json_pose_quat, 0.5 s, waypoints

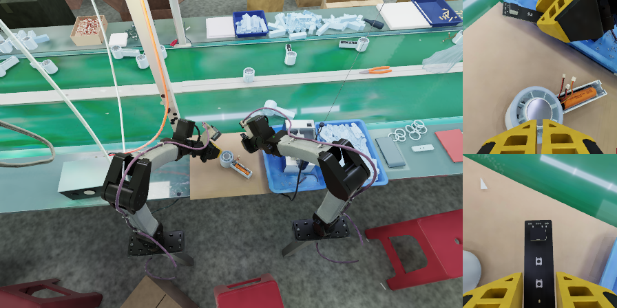R 366 -73 93, 56 29 -77, 47 -88 1, 19. L 322 51 102, 14 -80 -58, -84 -40 36, 0. Camera -171 28 962, 48 -3 -88, -8 -100 -2
{"right": {"position": [0.366, -0.073, 0.093], "rotation": [0.078, -0.914, -0.229, -0.327], "gripper": 0.019}, "left": {"position": [0.322, 0.051, 0.102], "rotation": [0.367, 0.791, -0.406, 0.274], "gripper": 0.000}}

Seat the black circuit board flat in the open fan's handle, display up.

{"right": {"position": [0.239, -0.066, 0.093], "rotation": [0.130, -0.864, -0.379, -0.304], "gripper": 0.008}}
